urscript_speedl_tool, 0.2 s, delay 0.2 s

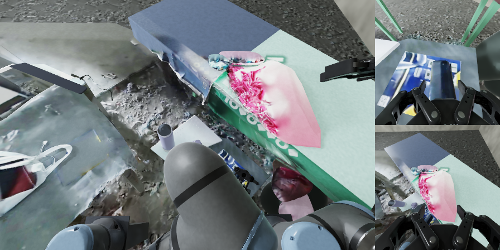R 369 324 301, -2 87 50, 100 1 2, 87. L 240 903 165, 30 86 42, 81 0 -59, 87. Camera 917, 0 89 46, 100 0 0

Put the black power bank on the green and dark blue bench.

speedl(in_tool([0.000, 0.000, 0.000, 0.00, 0.00, 0.00]), a=5) # right
rq_move(0) # right
speedl(in_tool([-0.004, -0.002, 0.006, 0.00, 0.00, 0.00]), a=5) # left
rq_move(0) # left
